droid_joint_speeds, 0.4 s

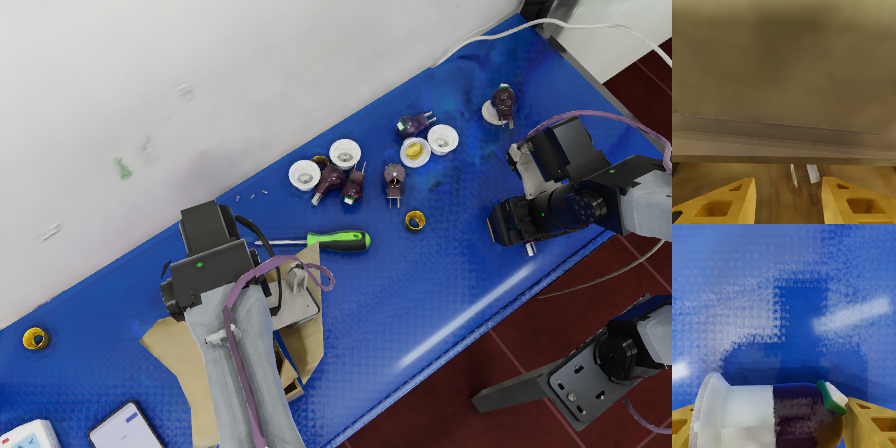R joints -8 75 29 -28 -2 11, 228 -258 21, 27 -1 -96, -32 -94 -8, 57. L joints -14 99 72 -64 -7 80, 299 178 95, 1 13 -99, -100 7 0, 29. Camera 129 149 816, 30 -21 -93, -58 -82 0

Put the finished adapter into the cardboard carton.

[0.04, -0.23, 0.67, -0.90, -0.12, 0.19, 0.83, -0.03, -0.02, 0.47, -0.34, 0.17, -0.52, 0.69]
